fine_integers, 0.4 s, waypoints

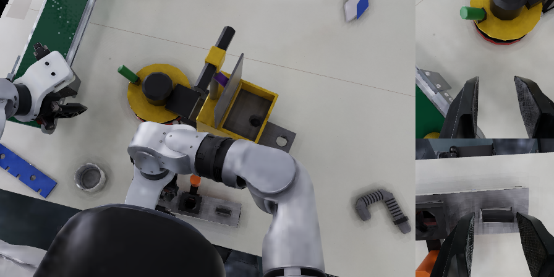R 160 74 54, -28 0 -96, 6 100 -2, 36. L 277 244 129, 42 -39 -82, -67 -74 1, 32. Camera 83 -36 761, 27 7 -96, 24 -97 0
15987,7433,5435,-913,-28584,137,3593,27702,24426,12863,26174,-10000,8177,3170

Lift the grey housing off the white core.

16680,7188,8117,-2463,-28025,-965,3650,27686,24486,12854,26201,-10011,8126,3110
